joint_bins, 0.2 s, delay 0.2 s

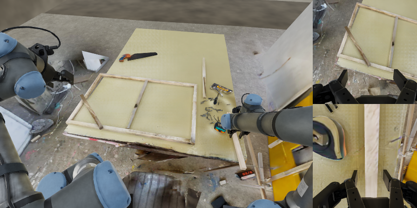R joints -79 -107 -123 -43 90 8, 479 -446 13, -5 -1 -100, 2 -100 1, 53. L joints -44 -52 -111 -85 69 28, 372 457 428, 49 0 -87, 20 -97 12, 87. Camera -177 -31 935, 68 8 -72, 12 -99 0

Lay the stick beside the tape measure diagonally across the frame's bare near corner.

128 128 128 128 128 128 30 128 128 128 128 128 128 255
